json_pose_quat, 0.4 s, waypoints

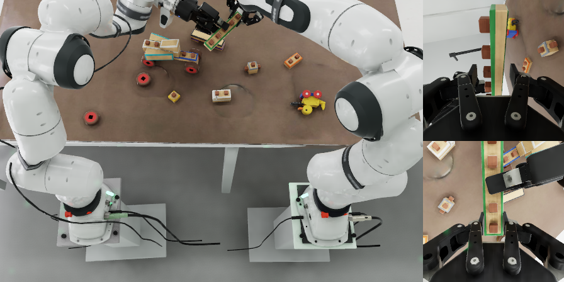R 522 -91 198, 7 32 -94, 64 71 29, 32. L 485 -55 193, -42 -88 -24, 23 15 -96, 51. Camera -275 -21 1153, 36 0 -93, 1 -100 0
{"right": {"position": [0.522, -0.091, 0.198], "rotation": [0.025, -0.342, -0.925, -0.166], "gripper": 0.032}, "left": {"position": [0.485, -0.055, 0.193], "rotation": [0.093, -0.229, -0.753, 0.610], "gripper": 0.051}}

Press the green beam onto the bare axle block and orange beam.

{"right": {"position": [0.522, -0.090, 0.198], "rotation": [0.026, -0.340, -0.925, -0.167], "gripper": 0.000}, "left": {"position": [0.513, 0.003, 0.207], "rotation": [0.093, -0.227, -0.753, 0.610]}}
